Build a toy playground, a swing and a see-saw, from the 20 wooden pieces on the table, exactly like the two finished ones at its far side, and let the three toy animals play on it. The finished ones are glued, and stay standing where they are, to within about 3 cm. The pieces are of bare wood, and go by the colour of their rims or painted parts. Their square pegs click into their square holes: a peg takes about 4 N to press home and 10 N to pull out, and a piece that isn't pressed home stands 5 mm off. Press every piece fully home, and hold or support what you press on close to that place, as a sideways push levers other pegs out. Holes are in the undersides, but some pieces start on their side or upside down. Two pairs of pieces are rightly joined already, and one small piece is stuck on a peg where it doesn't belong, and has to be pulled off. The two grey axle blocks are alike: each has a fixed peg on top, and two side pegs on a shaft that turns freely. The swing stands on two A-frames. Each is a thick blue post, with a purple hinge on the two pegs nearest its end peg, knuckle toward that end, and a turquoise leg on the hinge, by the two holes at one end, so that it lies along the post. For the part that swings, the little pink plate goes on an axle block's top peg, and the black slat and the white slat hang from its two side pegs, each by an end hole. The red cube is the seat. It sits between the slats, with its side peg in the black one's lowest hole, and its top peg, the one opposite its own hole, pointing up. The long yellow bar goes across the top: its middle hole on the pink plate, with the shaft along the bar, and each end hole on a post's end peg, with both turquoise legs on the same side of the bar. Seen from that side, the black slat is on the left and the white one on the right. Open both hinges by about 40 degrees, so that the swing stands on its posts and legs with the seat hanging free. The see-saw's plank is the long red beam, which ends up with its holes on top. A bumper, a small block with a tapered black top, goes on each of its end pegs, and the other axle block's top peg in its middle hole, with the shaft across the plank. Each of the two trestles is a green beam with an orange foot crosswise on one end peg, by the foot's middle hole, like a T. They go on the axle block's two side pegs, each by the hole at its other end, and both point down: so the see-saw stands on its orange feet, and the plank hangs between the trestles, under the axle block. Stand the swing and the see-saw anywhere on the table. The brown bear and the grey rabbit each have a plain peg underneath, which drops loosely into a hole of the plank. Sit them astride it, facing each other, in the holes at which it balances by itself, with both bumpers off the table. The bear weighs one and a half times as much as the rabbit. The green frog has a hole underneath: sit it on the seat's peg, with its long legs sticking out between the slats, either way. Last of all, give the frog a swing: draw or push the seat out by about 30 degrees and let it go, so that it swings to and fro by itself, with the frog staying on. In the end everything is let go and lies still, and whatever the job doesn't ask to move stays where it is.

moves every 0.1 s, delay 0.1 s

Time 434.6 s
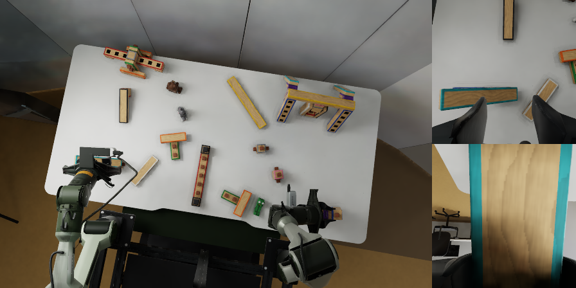C584 R596793223584554499501499600031 L409770269499589545600502499046

hold
hold
R500502500
R500505500
R500507500
R499508500
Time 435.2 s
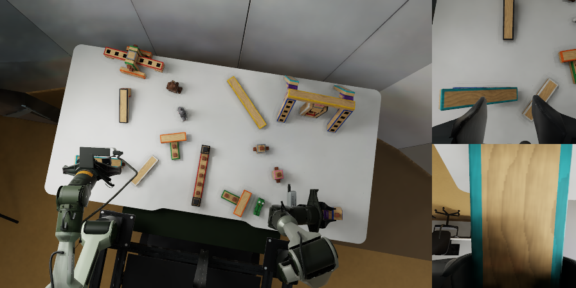C584 R596793223585553499501499600031 L409770269499589545600502499046

R498507500
R498506501
R497506501
R497506500500500503490
R497506500500500503490
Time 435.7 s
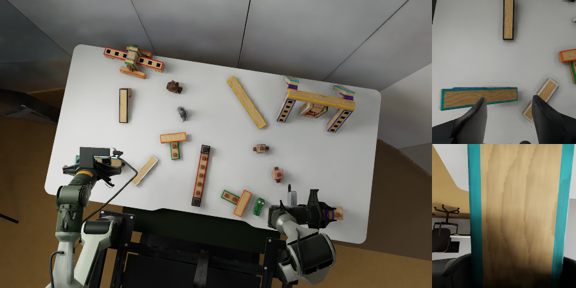C584 R597794223586551499501499600031 L409770269499589545600502499046

R497506500500500503490
R497506500500500503490
R497505500500500503490
R497505500
R497505500
R497505500
R497504500
R498503500
R498503500
R498503500
R498503500
R498503500
R498503500
R499502500
R499502500
R498503500
R498502501
R498502501500500501524
R498502500500500501524
R499501500500500501521
R505493499500501496500
R506491499500501495500
R506491499500501495500
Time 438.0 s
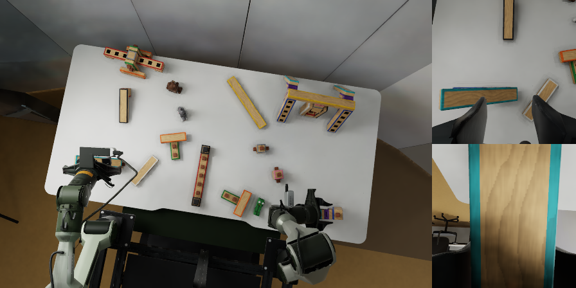C584 R595797224582557500501499600054 L409770269499589545600502499046

R504493499500500496500
R503495499
R501498500
R488493501
R476487501500500501500
